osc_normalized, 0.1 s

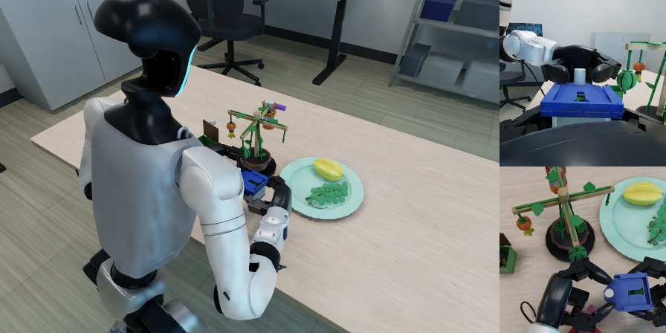R 191 -58 118, -3 100 3, 100 3 2, 47, tips -36 55 134, -38 110 127, -59 42 53. L 187 -16 145, 7 -100 4, 100 7 -1, 28, tips 25 66 119, 26 102 121, 54 44 49. Camera -220 -413 694, 55 48 -68, 66 -75 0

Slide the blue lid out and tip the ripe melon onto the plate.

[0.000, 0.000, 0.000, 0.000, 0.000, 0.000, 1.00, 0.000, 0.000, 0.000, 0.000, 0.000, 0.000, 0.000, 0.000, 0.000, 0.000, 0.000, 0.000, 0.000, 0.000, 0.000, 0.30, 0.000, 0.000, 0.000, 0.000, 0.000, 0.000, 0.000, 0.000, 0.000]
